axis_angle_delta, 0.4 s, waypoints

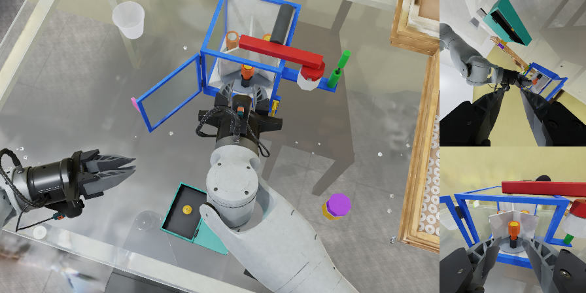R 499 29 102, 92 17 -34, 18 -98 0, 41. L 285 180 121, 53 -85 -2, 67 43 -61, 29. Camera 123 -42 834, 32 10 -94, 30 -95 0

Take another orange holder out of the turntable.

right position: 2.4 0.2 -0.2; rotation: -0.13 0.16 -0.98 0.4; gripper: 4.1
left rotation: 0.98 0.19 0.02 0.1; gripper: 3.0
